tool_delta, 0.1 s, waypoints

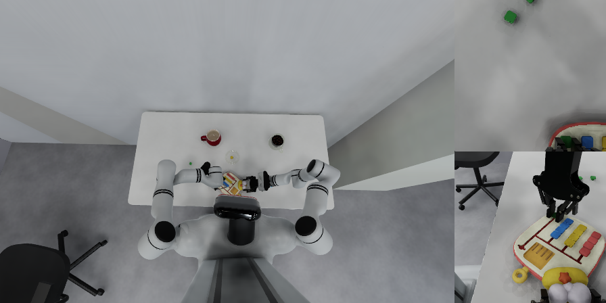R 102 1238 192, -70 71 0, 1 0 100, 52. L -49 1234 193, 3 100 0, 66 -2 75, 12. Camera 1264, 0 95 30, 100 0 0

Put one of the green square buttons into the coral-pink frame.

R500500500500500500495 L502500500500500499512
